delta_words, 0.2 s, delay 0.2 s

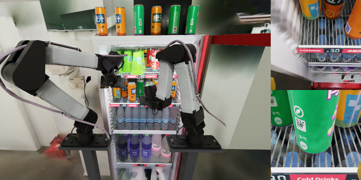R 92 379 748, 2 34 94, 100 -1 -2, 80. L -127 258 684, -1 69 73, 100 2 0, 81. Camera 428, 0 38 92, 100 1 0

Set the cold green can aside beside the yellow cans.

R left 4 up 7 away 9 tipaway 1 tipleft 1 open 1 L up 4 away 2 tipaway 1 ccw 1 close 1
